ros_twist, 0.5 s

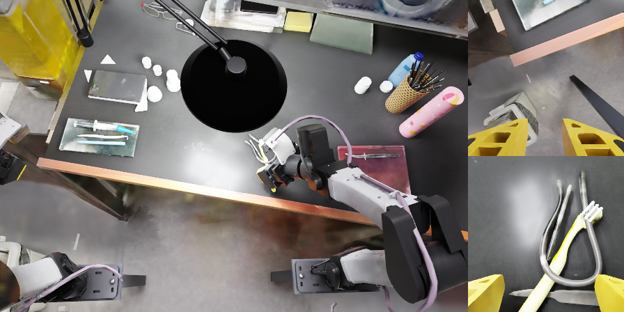R 287 -166 34, 37 46 -80, 71 -70 -7, 65. L 240 415 169, 22 -14 -97, -51 -86 1, 23. Camera 1 -1 873, 34 -7 -94, -3 -100 7

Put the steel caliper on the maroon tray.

right_twist: {linear: {x: 0.014, y: -0.005, z: -0.020}, angular: {x: -0.05, y: 0.10, z: -0.03}}
right_gripper: {position: 0.065}
left_twist: {linear: {x: 0.000, y: 0.000, z: 0.000}, angular: {x: 0.00, y: 0.00, z: 0.00}}
left_gripper: {position: 0.023}
